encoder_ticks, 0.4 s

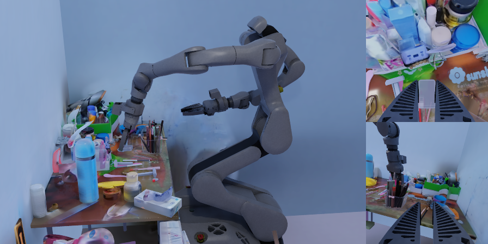R joints -142 -1 3 -131 -8 25 4, 320 -207 143, 98 11 -13, 14 -98 17, 29. L joints -22 16 115 -61 -144 41 40, 648 37 64, 31 -6 -95, -21 -98 0, 40. Camera 556 1842 838, -10 -93 -34, -99 11 0
428,2035,2085,558,1955,2330,2092,29,1798,2228,3356,1350,406,2513,2501,40

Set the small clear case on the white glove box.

428,2035,2085,558,1955,2330,2092,30,1787,2257,3354,1314,404,2511,2510,34
